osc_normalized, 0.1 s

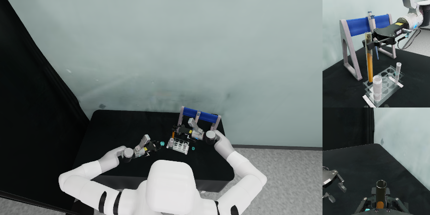R 515 -33 233, 33 92 -21, 94 -33 0, 17. L 419 73 150, 56 -73 -38, -79 -61 0, 33. Camera -94 24 1215, 63 4 -78, 9 -100 1

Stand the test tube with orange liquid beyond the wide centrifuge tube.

[0.004, -0.003, -0.036, 0.000, 0.000, 0.000, 1.00, 0.000, 0.000, 0.000, 0.000, 0.000, 0.000, 0.05]
